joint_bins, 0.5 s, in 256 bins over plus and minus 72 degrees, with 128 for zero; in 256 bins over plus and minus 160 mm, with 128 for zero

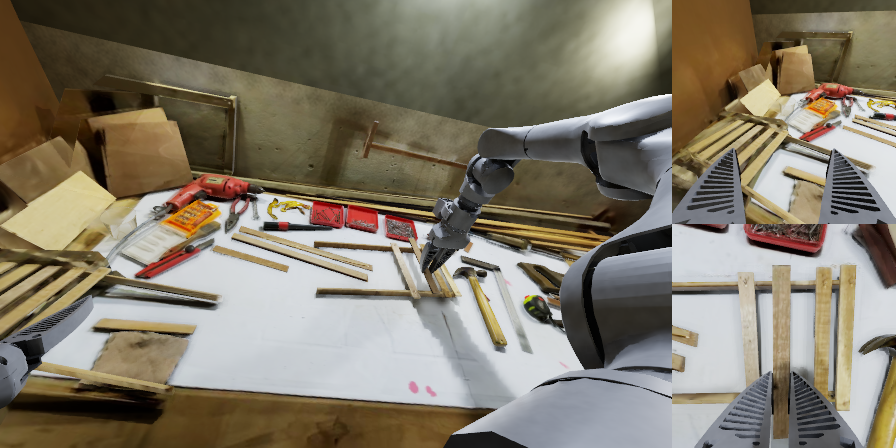R joints 72 -63 -159 -61 118 -64 6, 419 -585 68, 0 1 -100, -28 -96 -1, 21. L joints 104 21 -22 -175 -55 56 36, 381 239 208, 87 0 -50, 0 -100 0, 119. Base. Head -26 41. Camera 51 -1 617, 67 -42 -61, -37 -90 21

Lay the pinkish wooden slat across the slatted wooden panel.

121 130 128 137 119 131 143 29 128 128 128 128 128 128 128 252 128 128 128 128 128
